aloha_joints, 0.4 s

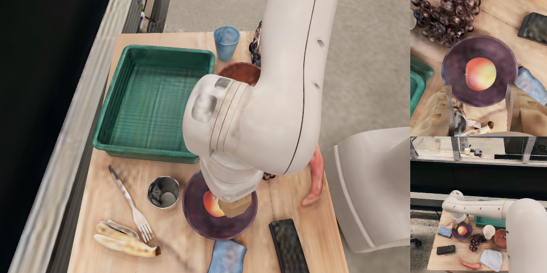R joints 1 51 62 76 -47 80 -136, 584 75 120, -1 -1 -100, -36 93 0, 75. Camera 628 215 623, -4 -46 -89, -100 9 0
[0.025, 0.896, 1.079, 1.333, -0.819, 1.404, -2.365, 0.51]

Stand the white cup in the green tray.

[-0.007, 0.826, 1.101, 1.327, -0.769, 1.449, -2.396, 0.52]
